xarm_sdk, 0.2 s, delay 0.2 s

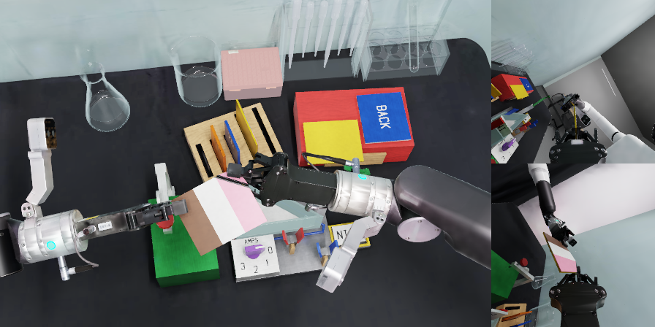R 438 35 314, 16 97 16, 24 -20 95, 4. L 398 110 300, 15 -98 13, -46 4 89, 4. Camera 96 35 1084, 42 -2 -91, -4 -100 0
right.set_servo_cartesian([438.0, 34.8, 313.8, 80.4, -15.1, 173.3])
right.set_gripper_position(45)
left.set_servo_cartesian([398.4, 110.0, 300.4, 82.0, -26.3, 12.2])
left.set_gripper_position(48)

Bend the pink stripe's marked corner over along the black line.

right.set_servo_cartesian([434.8, 36.6, 307.0, 73.5, -39.0, 179.8])
right.set_gripper_position(0)
left.set_servo_cartesian([398.4, 110.1, 300.1, 82.0, -26.4, 12.2])
left.set_gripper_position(0)
